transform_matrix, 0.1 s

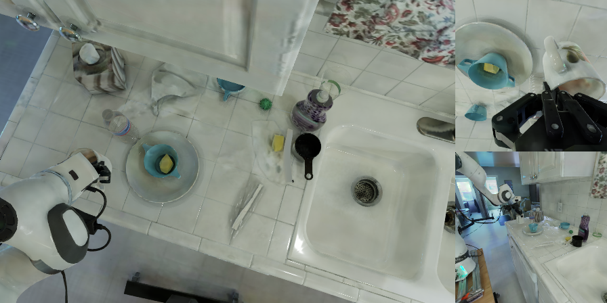R 576 192 365, 43 0 -90, -2 100 -1, 9. Camera 489 -162 1191, 22 4 -97, 19 -98 0
matrix: -0.904 -0.017 0.428 0.576 -0.017 1.000 0.002 0.192 -0.428 -0.006 -0.904 0.365; gripper: 0.009

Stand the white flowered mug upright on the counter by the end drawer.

matrix: -0.901 0.010 0.434 0.577 0.007 1.000 -0.007 0.217 -0.434 -0.003 -0.901 0.343; gripper: 0.000
